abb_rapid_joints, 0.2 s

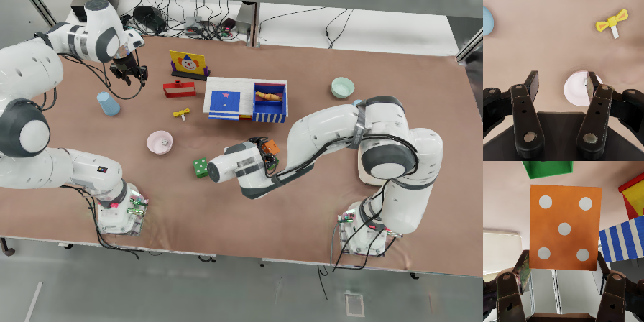R joints 65 23 19 -113 -45 89 -17, 219 -101 178, 58 -57 -58, 76 63 15, 60. L joints -10 -22 1 -141 1 120 -9, 416 473 285, 0 0 -100, 2 -100 0, 52. Camera -292 -4 1190, 40 2 -92, 8 -100 2
T_ROB_R: MoveAbsJ [65.5,22.7,19.1,-113.0,-45.2,89.1,-17.3], vmax, fine, tool0;
T_ROB_R: g_MoveTo 60.1;
T_ROB_L: MoveAbsJ [-9.9,-22.2,0.7,-141.3,0.7,120.4,-9.3], vmax, fine, tool0;
T_ROB_L: g_MoveTo 52.5;

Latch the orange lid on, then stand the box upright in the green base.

T_ROB_R: MoveAbsJ [66.4,24.4,18.6,-115.0,-47.9,88.2,-14.8], vmax, fine, tool0;
T_ROB_R: g_MoveTo 19.9;
